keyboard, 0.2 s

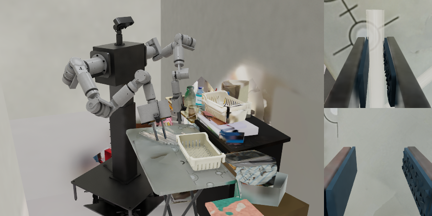R -4 687 1445, 26 87 -42, -96 17 -23, 34. L 120 802 1935, 14 99 -3, -22 0 -97, 11. Camera 856, 0 34 94, 100 0 0

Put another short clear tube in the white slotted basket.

L> d11 r1 s38 k4 e6 l2 x4
